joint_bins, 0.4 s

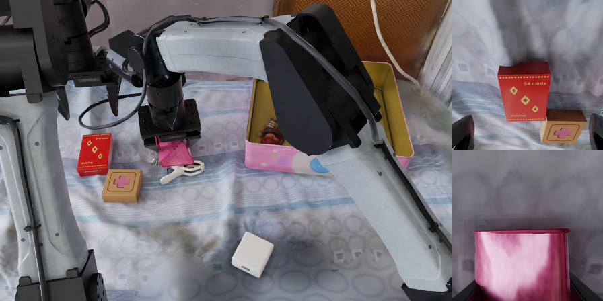R joints 49 140 120 -63 6 38, 342 139 21, 17 2 -99, 18 -98 1, 52. L joints 8 124 108 -86 0 4, 368 284 91, -20 -2 -98, 7 -100 1, 85. Camera -156 51 548, 67 -2 -74, -2 -100 0

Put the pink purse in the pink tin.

129 127 181 75 132 132 122 128 128 128 128 128 128 216
